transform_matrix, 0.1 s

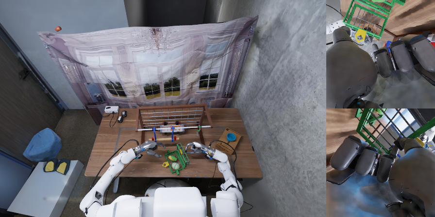R 446 -120 144, -36 88 -31, -92 -38 -2, 8, tips -44 -158 227, -45 -173 229, -17 -147 130, 6 -146 128, 25 -145 122. L 414 76 201, -20 -62 -76, 94 -33 3, 62, tips -87 131 220, -87 204 220, -37 148 124, -17 150 124, 3 154 118. Camera -89 39 1346, 63 2 -77, 0 -100 -3
right matrix: 0.138 -0.923 -0.358 0.446 -0.278 -0.383 0.881 -0.120 -0.951 -0.022 -0.310 0.144; gripper: 0.008; thumb: -0.044 -0.158 0.227; index: -0.045 -0.173 0.229; middle: -0.017 -0.147 0.130; ring: 0.006 -0.146 0.128; little: 0.025 -0.145 0.122
left matrix: 0.268 0.943 -0.198 0.414 0.707 -0.332 -0.625 0.076 -0.655 0.028 -0.755 0.201; gripper: 0.062; thumb: -0.087 0.131 0.220; index: -0.087 0.204 0.220; middle: -0.037 0.148 0.124; ring: -0.017 0.150 0.124; little: 0.003 0.154 0.118

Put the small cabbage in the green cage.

right matrix: 0.137 -0.924 -0.357 0.446 -0.279 -0.382 0.881 -0.120 -0.951 -0.021 -0.310 0.145; gripper: 0.000; thumb: -0.044 -0.157 0.227; index: -0.045 -0.173 0.228
left matrix: 0.202 0.957 -0.206 0.423 0.624 -0.288 -0.726 0.110 -0.755 0.018 -0.656 0.226; gripper: 0.064
